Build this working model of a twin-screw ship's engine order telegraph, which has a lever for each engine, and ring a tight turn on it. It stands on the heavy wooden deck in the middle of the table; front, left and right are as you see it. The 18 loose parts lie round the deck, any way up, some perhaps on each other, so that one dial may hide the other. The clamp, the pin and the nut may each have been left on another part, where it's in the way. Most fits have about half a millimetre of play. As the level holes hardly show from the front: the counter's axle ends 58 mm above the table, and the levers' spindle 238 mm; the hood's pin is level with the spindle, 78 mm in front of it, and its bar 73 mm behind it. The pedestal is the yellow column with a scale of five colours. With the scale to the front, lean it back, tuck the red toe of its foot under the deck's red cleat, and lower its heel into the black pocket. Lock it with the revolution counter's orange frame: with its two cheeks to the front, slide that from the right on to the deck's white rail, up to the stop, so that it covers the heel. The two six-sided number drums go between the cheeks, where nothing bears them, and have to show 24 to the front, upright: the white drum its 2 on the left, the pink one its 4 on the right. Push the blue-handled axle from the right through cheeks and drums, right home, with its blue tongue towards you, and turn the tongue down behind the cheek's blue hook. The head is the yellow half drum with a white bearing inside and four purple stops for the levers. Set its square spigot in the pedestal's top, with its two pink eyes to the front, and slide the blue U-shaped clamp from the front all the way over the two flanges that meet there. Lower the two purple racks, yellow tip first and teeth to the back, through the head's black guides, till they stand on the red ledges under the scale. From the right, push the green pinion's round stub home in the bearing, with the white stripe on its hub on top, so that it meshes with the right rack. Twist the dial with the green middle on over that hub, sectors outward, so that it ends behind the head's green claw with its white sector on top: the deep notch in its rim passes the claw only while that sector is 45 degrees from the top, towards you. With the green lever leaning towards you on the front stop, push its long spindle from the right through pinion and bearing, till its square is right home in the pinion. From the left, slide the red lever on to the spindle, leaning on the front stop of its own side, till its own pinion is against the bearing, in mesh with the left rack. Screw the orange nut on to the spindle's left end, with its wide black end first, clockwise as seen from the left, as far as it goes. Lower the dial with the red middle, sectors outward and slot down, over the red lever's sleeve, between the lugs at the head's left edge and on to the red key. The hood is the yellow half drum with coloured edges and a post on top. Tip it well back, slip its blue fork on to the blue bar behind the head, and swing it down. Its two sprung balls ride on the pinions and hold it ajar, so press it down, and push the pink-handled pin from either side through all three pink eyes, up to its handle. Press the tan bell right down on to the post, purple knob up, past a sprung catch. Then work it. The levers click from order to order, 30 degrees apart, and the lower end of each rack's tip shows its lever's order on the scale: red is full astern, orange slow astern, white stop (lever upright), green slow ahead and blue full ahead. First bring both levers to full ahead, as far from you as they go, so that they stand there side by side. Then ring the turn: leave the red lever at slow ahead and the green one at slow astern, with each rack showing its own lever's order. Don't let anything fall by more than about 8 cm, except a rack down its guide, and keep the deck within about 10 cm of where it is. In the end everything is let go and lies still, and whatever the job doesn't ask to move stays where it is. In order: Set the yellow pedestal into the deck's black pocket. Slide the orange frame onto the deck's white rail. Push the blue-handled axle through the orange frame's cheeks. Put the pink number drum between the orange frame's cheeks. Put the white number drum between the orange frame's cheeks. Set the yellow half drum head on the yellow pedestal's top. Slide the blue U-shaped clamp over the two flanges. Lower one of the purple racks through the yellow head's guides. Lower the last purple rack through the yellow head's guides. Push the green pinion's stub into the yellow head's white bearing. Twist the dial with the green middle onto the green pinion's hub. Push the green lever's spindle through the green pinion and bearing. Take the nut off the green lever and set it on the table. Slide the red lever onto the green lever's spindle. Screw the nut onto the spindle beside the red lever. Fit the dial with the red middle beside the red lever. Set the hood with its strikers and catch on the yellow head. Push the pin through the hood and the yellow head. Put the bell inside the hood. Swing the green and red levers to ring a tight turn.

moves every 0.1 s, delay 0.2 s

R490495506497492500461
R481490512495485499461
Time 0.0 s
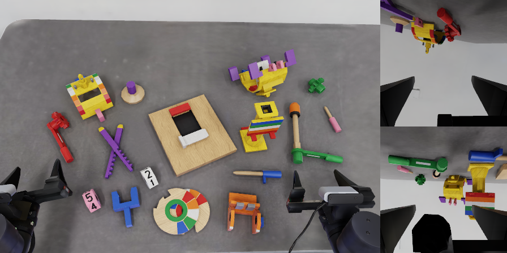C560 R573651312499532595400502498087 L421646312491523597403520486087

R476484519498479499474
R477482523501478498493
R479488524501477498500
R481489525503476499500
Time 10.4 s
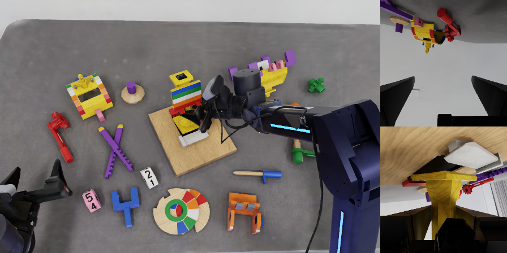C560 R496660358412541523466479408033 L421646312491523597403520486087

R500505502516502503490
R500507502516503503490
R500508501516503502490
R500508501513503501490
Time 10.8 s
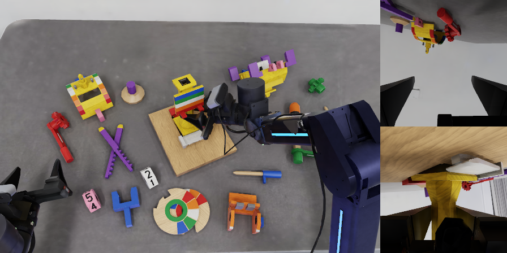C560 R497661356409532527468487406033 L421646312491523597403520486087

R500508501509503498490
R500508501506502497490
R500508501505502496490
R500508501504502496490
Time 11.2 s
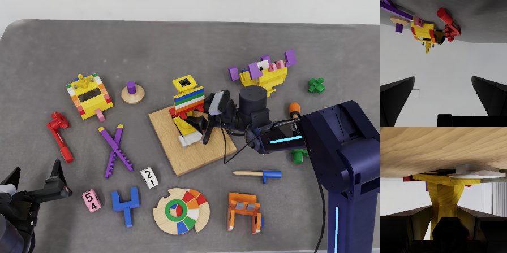C560 R497661356408525531467494406034 L421646312491523597403520486087

R500508501504502496490
R500507502504501496490
R500507502503501497490
R502505500
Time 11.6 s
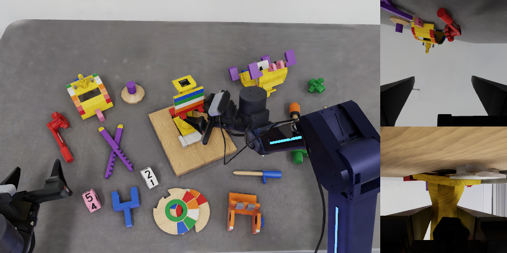C560 R497661357409525532466497406034 L421646312491523597403520486087

R502503501
R502502501
R502502501
R502502501
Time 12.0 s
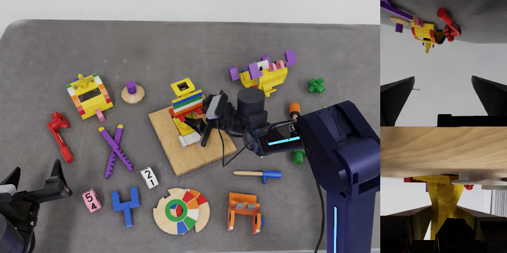C560 R496662356409525532467500406034 L421646312491523597403520486087

R502502501
R502502501
R502502501
R501502501
R501502500
R501502500
hold
R500500502496501498490
R499498504493501496490
R499496506491501495490
R499495507492501495490
R499496505497501497490
R500498502
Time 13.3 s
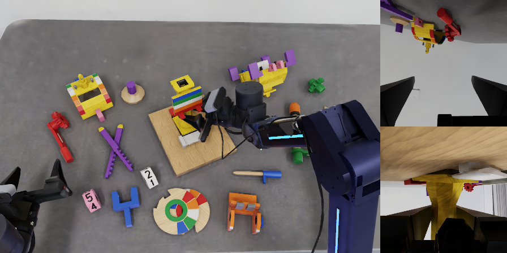C560 R496662358410532529466492406034 L421646312491523597403520486087

R501499501506501501490
R502500499509501503490
R502500498510501504490
R502502498509501504490
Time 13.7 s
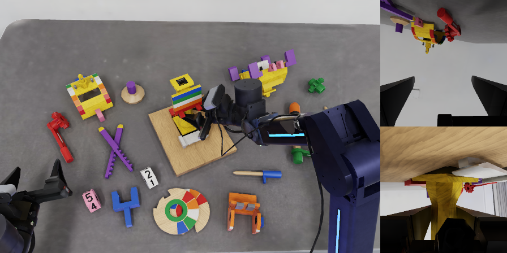C560 R496662358410533529466491406033 L421646312491523597403520486087

R501501498507500502490
R500500499504500501490
hold
hold
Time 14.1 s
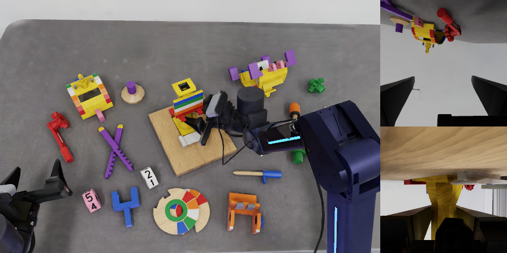C560 R496662357409527532466497406033 L421646312491523597403520486087

hold
hold
R500498502499500498490
R498496504496500496490
